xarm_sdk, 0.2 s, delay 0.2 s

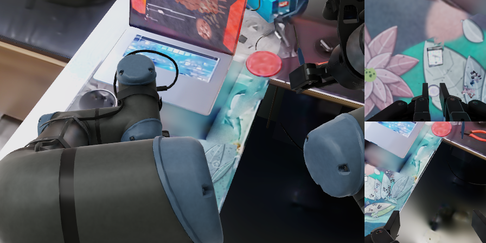R 375 -254 405, 46 1 -89, -1 -100 -2, 87. L 508 68 49, 0 2 -100, 2 -100 -2, 16. Camera -106 61 982, 60 -9 -79, -14 -99 0
right.set_servo_cartesian([375.4, -254.3, 405.3, -178.9, -27.7, -1.0])
right.set_gripper_position(844)
left.set_servo_cartesian([507.6, 68.5, 49.3, -178.6, -0.3, 1.2])
left.set_gripper_position(155)

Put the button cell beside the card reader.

right.set_gripper_position(850)
left.set_servo_cartesian([503.7, 91.0, 18.0, -178.6, -0.5, 1.2])
left.set_gripper_position(0)
